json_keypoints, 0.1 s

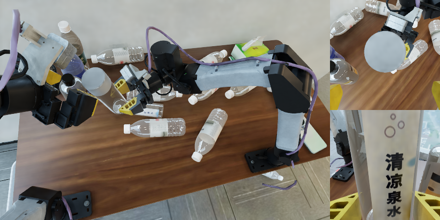R 234 140 165, -30 93 -19, 95 31 -1, 49. L 185 223 323, 44 -57 -69, -72 -68 10, 93. Camera -59 136 671, 42 -21 -88, -24 -96 12
{"right": {"points": [269.9, 27.5, 188.3, 200.6, 128.9, 165.7, 266.6, 150.2, 165.3]}, "left": {"points": [132.2, 291.9, 406.1, 144.5, 184.4, 329.4, 226.2, 261.7, 317.5]}}

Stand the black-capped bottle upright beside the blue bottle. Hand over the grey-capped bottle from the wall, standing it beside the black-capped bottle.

{"right": {"points": [269.0, 27.9, 190.7, 219.1, 135.6, 168.6, 244.5, 144.1, 168.9]}, "left": {"points": [132.4, 291.4, 408.1, 144.3, 183.0, 332.0, 227.7, 260.4, 320.8]}}
